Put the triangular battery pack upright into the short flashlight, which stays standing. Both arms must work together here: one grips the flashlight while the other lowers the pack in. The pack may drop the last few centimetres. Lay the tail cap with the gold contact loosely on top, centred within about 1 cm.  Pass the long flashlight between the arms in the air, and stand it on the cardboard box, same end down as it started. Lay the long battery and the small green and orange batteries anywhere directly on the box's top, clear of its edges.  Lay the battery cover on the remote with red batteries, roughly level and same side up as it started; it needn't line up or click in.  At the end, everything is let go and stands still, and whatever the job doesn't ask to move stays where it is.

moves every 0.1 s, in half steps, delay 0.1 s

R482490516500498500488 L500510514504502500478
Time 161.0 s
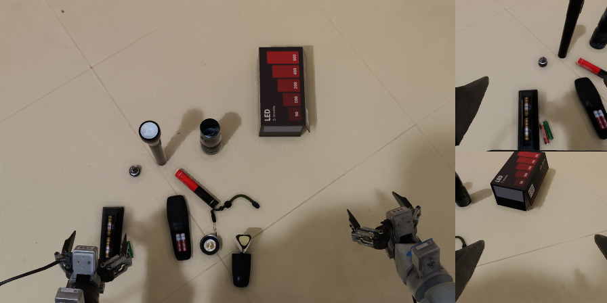C575 R577808309472558577593498535102e617715178 L440805292504557582600500496102e431732146

R462480532500496500488 L501520528506504499478
R449466544502492500491 L500530536508504499484
R446466546500492500500 L499532540508504499500
R446466546500494500500 L502534538508506499500e476534537
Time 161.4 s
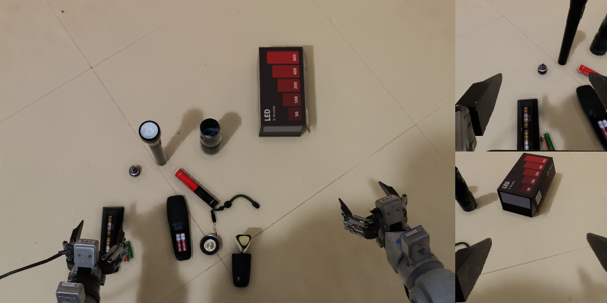C575 R569804315470560575592498539091e619719183 L440810298506552585600499493080e429736150

R444464548502494502500 L501532540508506499500e473532539
R444466546502492502500 L504536539508504499500
R446468546502492500500 L508534539508504499500
R446466546502492500500 L510536535508504499500
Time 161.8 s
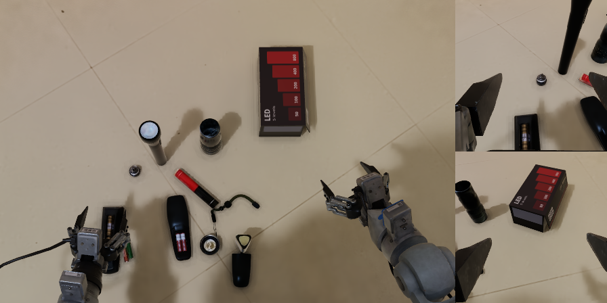C575 R559798324467560573590498543090e620725191 L441816306510546588599499490080e427743158

R444466546500492500500 L512534536508504499500
R446466546500494500500 L516538534508506499500
R446464548502494502500 L518536534508506499500e491528541
R446466546502492502500e510520568 L521538531508504499500e493526541
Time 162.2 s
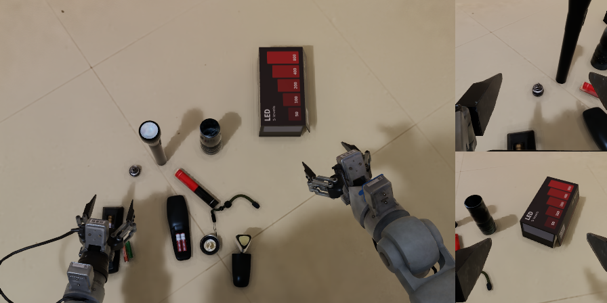C575 R548793332463560571588499547091e620731202 L444822314513540591599499486080e427749165

R448466546502492500500e513514576 L525536529508504499500
R449468544502492498500 L527536525506504499500
R448468546500494500500 L529532524506506499500
R448470546500494500500e501514579 L530528522508506499500
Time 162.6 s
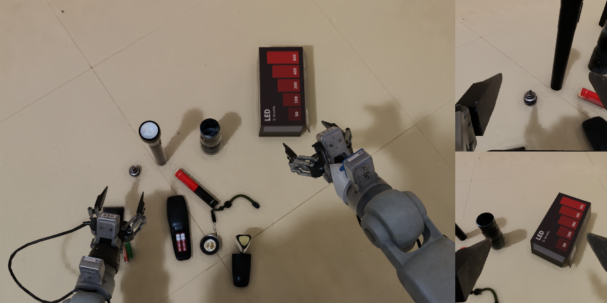C575 R538787341460561569586499551090e621735215 L449828319516534592599499483080e428754172

R448468548502494500500e506504585 L526528519506504499500
R451472545500492498500 L524526515504502500500e492514533
R451470545500494500500 L522522517506502501500e488512533
R455470543500494502500e491506574 L520518514506504499500
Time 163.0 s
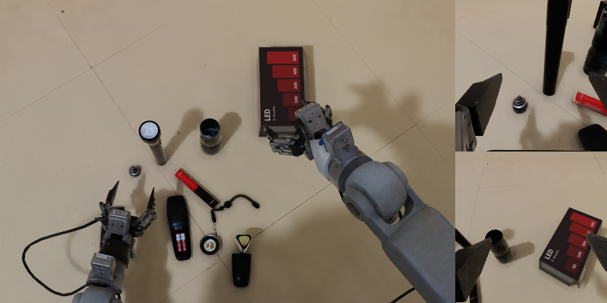C575 R528781350457561567583499555091e620738230 L454832323518530594598500481080e429758178

R457474539e505486579 L516518514
R468480536502496498500 L515516512502502500500
R466482530502494498500 L515512514504504500500
R473486525e506478555 L511512511e487506525
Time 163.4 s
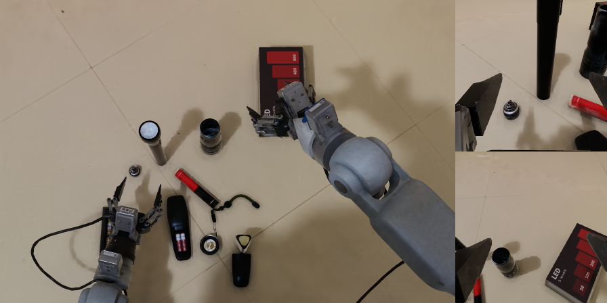C575 R520777356454561565581500558090e619738242 L456835325520527594598500479080e429760183

R481486524500498498500e508474551 L511510511502502500500e485506524
R490492513 L507506507
R491494511 L505506507
R489496511500498500500e507480529 L503504508502500498500
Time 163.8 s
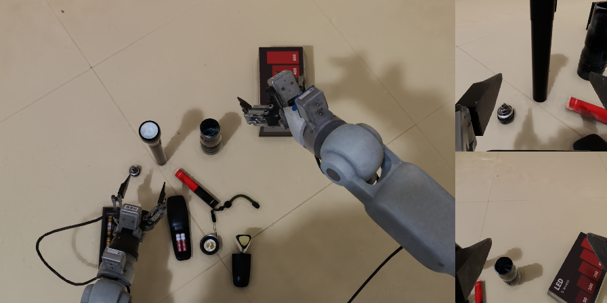C575 R517775359454561565581499559090e619735250 L458837327521527594598500478080e427760186

R491494511e514470532 L503502508
R499496512 L503504506e486502515
R493496509 L505504509e484500516
R493496507498498500500e507476527 L505502509
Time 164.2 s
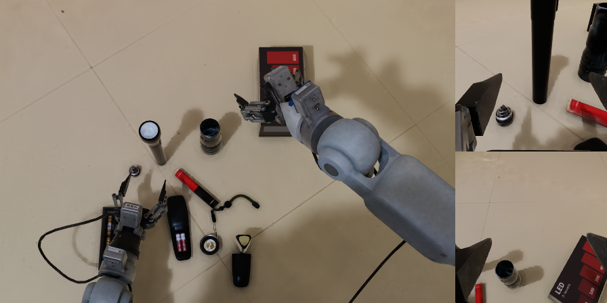C575 R515774361453561564580499560090e620731255 L459837329521525594598499478080e427761188

R493496509e510468531 L503502508
R496494514 L499502510
R493496509 L501502510
R495498505e504482515 L501502506
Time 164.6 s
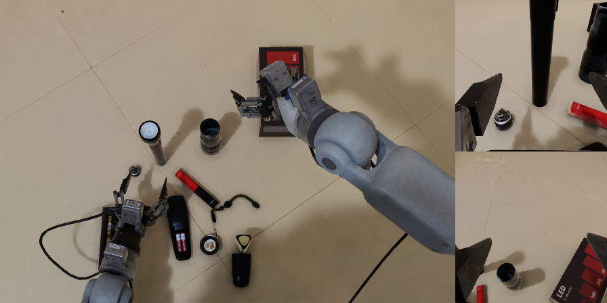C575 R513773362452561563580499560090e621728259 L459837330521525594598499478080e426761190

Re509482511
R504500502
hold
hold
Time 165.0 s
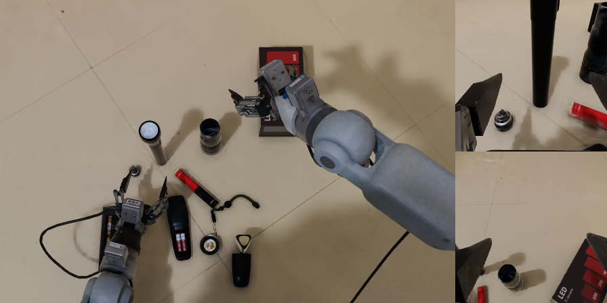C575 R512773362452561563580500560090e621727260 L459838330521525594598499478080e427762192

hold
L506506521
L509510543
L510510552
L509512545
L508514537e497506544
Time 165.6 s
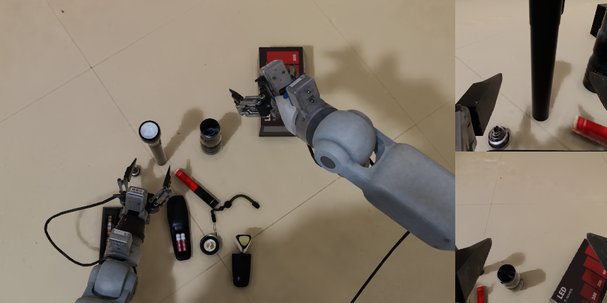C575 R513773362453561563580499560090e621727260 L461839339521525594598499478080e428764198

L506512533e491504541
L502506518
L500504514
L500506516
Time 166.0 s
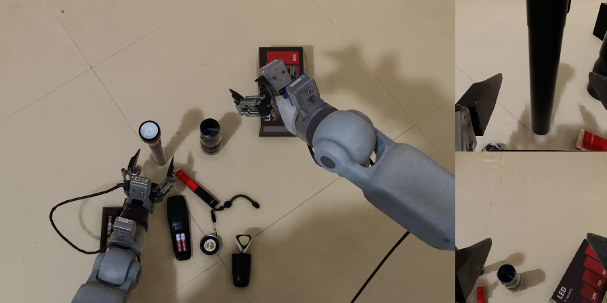C575 R513773362453561563580499560090e621727260 L462841344522525594598499478080e429765204

L500502514
L503502512
L503504512e488498521
L503502512e485498522
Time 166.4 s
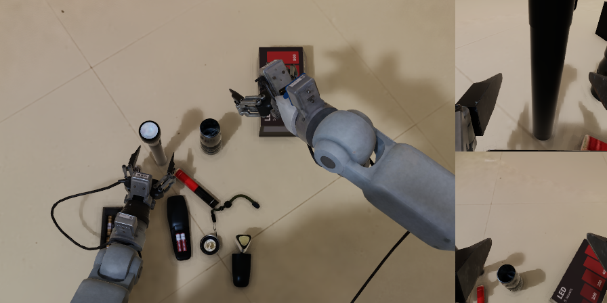C575 R513773362453561563580499560090e621727260 L463842347521525594598498479080e429765207

L501504510
L501504510
L501502510
L501500506
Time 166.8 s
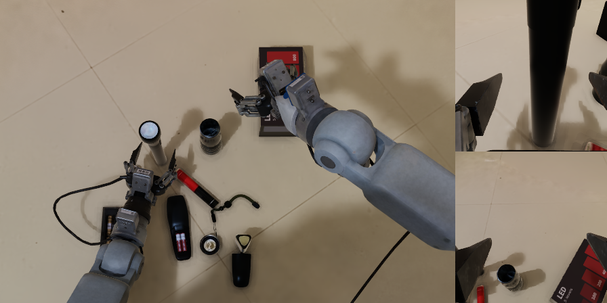C575 R513773362453561563580499560090e621727260 L463842349521525594598499478080e428765210

L500502502500500500460
L500502502500500500460e487496509
L500500502500500500460e485496508
L500498500502502502460
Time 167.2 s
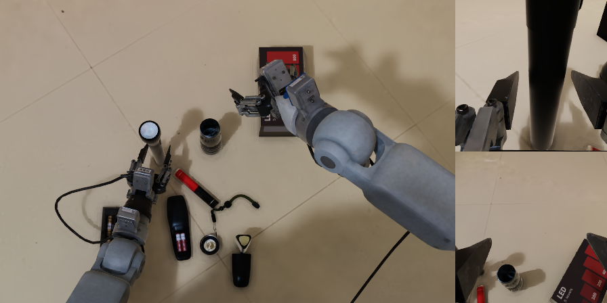C575 R513773362453561563580499560090e621727260 L463843349522525594598499478039e427765212

L498498500500500502461
L498502500500500500473
L498500500500500500473
L498502500500500500473
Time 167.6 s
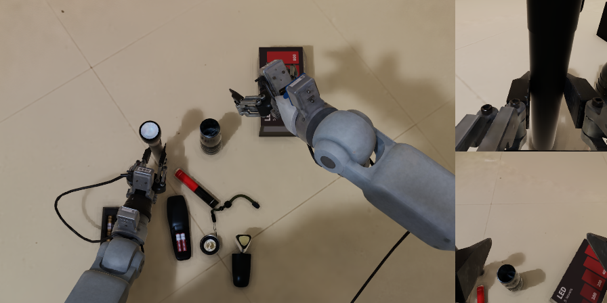C575 R513773362453561563580499560090e621727260 L463842349522525594598499478028e427765212

L500500500
hold
hold
L501476506
L505450513500502500490
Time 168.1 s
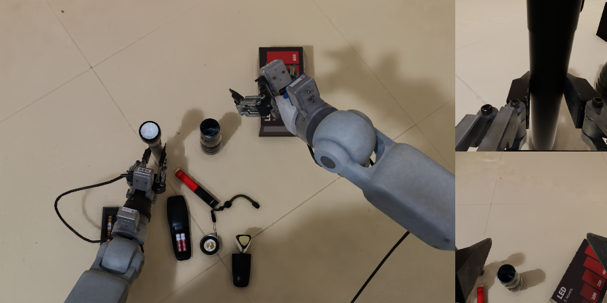C575 R513773362453561563580499560090e621727260 L463842349521526594598500478028e426765212

L518436534502506498490
L526442553504508498490
L529452564504508498490
L529460564502506500490
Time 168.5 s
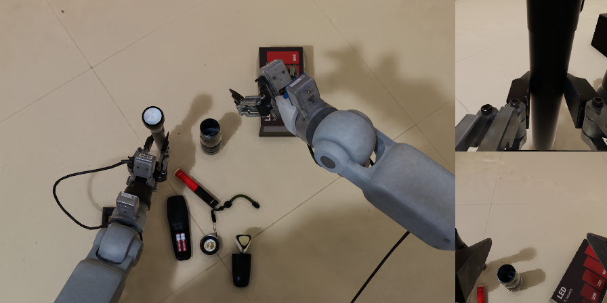C575 R513773362453561563580499560090e621727260 L466833358526526593596500473028e424764215

L533468562502508500490
L535470562502508498490
L537472559502506498490
L544470553502508500490e506494555
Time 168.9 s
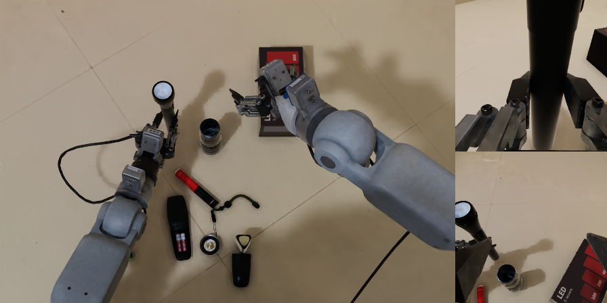C575 R513773362453561563580499560090e621727260 L473828369530526592595499469028e425764224

L551470542502508500490e502492549
L556468537502508500490
L564472524502508498490
L568468518502508498490
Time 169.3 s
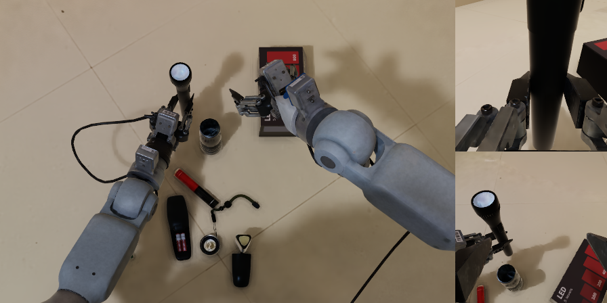C575 R513773362453561563580499560090e621727260 L485823376536526590593499463028e428763232

L568472506502508500490
L568468502502508500490
L565470497502508498490e500496516
L559470497502506498490e496496516
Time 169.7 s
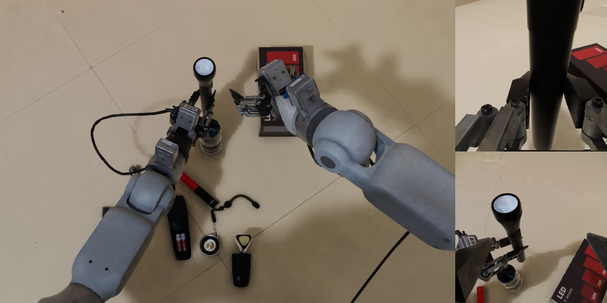C575 R513773362453561563580499560090e621727260 L498819376540527588591499459028e430763234

L549476494502506500490
L543478493502506498490
L539478494
L535482494502504500490
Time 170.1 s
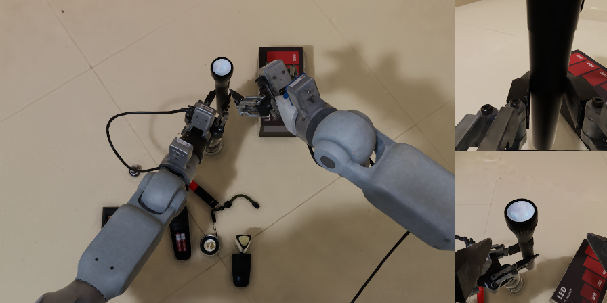C575 R513773362453561563580499560090e621727260 L504817374542526587590499456028e430763236

L523486497e490494513
L518488498e488492515
L520484500504502498490
L520484500
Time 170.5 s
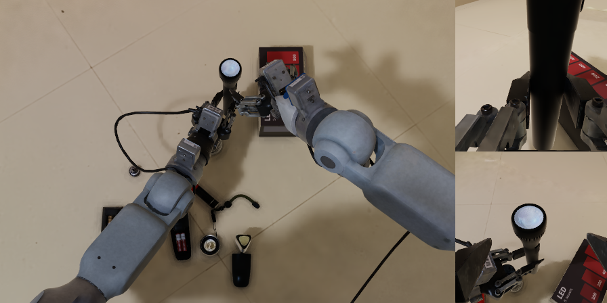C575 R513773362453561563580499560090e621727260 L508816373543526586589500455028e429762237

L516488500502502498490
L514490500e493494511
L514488500e490494515
L516486500502504500490
